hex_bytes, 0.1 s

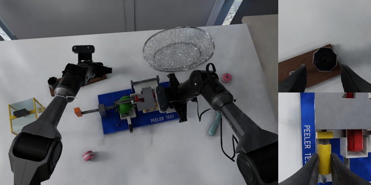R 98 779 305, -37 93 6, -21 -15 97, 16. L -178 803 461, 2 82 57, 100 -2 -1, 46. Camera 893, 0 91 41, 100 0 0

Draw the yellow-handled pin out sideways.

7AF8067E2800800800FFF7C68627907AE7AD6798A8
